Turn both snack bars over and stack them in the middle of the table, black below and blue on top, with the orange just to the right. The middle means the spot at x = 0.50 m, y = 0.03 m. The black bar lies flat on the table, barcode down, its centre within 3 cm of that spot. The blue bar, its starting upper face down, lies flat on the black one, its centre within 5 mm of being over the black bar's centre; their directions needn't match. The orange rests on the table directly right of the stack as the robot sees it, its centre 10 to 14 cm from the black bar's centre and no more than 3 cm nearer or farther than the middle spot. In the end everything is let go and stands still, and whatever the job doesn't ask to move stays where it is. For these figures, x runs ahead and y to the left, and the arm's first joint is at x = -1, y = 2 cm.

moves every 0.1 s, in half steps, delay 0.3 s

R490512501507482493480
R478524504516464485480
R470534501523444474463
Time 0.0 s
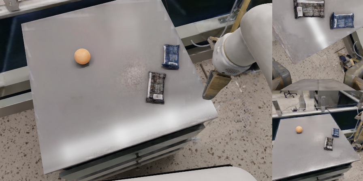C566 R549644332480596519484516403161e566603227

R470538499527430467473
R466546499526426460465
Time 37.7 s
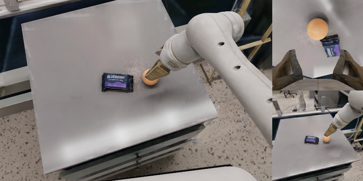C566 R512659344457588520539498592083e563603239

hold
hold
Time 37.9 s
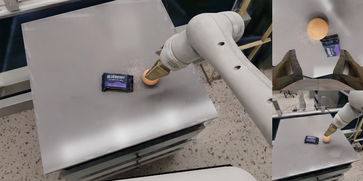C566 R512659344457588520539498592083e563603239

hold
hold
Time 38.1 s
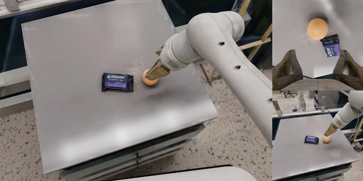C566 R512659344457588520539498592083e563603239

hold
hold
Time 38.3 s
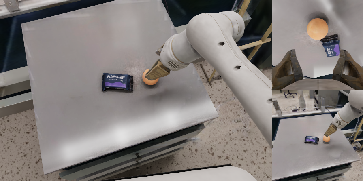C566 R512659344457588520539498592083e563603239

done
